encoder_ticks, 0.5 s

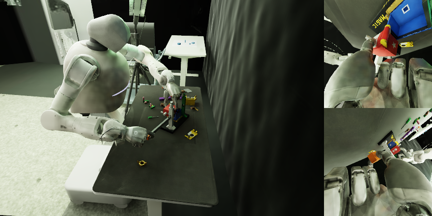R joints -24 -21 115 120 -129 22 6, 335 -288 115, 34 56 -76, -86 51 -1, 18, tips -49 -82 193, -47 -107 193, -28 -80 96, -7 -84 89, 10 -90 78. L joints 71 -38 5 90 -105 7 2, 451 0 130, -6 -36 -93, 86 -49 13, 59, tips -50 60 198, -49 132 198, -25 77 97, -6 79 93, 13 85 83. Camera 473 -1095 816, -6 84 -53, 100 7 0
1775,1813,3355,3416,581,2300,2115,18,-49,-82,193,-47,-107,193,-28,-80,96,-7,-84,89,10,-90,78,2861,1614,2105,3070,853,2132,2073,59,-50,60,198,-49,132,198,-25,77,97,-6,79,93,13,85,83

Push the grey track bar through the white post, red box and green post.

1773,1796,3332,3419,593,2283,2089,0,-49,-82,193,-47,-107,193,-28,-80,96,-7,-84,89,10,-90,78,2861,1614,2105,3070,853,2132,2073,17,-50,60,198,-49,132,198,-26,77,97,-6,79,93,13,85,83
